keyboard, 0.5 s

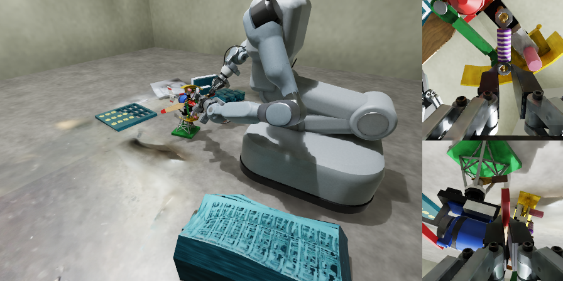R -9 504 1312, -60 76 -23, 53 17 -83, 5. L -87 445 1198, -41 0 91, -74 -58 -33, 13. Camera 770, 0 54 84, 100 -1 0

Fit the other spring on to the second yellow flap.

R> x5 L> a3 f1 w6 x13
